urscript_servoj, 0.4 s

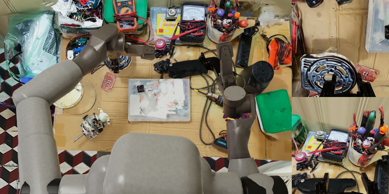R joints -13 11 0 -107 1 36 8, 475 -235 180, 81 12 -57, 16 -99 2, 70. L joints -62 15 95 -53 -3 35 -58, 480 118 63, 1 0 -100, -100 4 -1, 43. Camera 33 11 1409, 23 0 -97, -1 -100 0
servoj([-0.2217, 0.1907, -0.0056, -1.8590, 0.0242, 0.6363, 0.1396]) # right
rq_move(0) # right
servoj([-1.0781, 0.2688, 1.6559, -0.9319, -0.0554, 0.6130, -1.0091]) # left
rq_move(98) # left

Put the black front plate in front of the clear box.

servoj([-1.0592, 0.3253, 1.6506, -1.0883, -0.0615, 0.7272, -0.9801]) # left
rq_move(255) # left
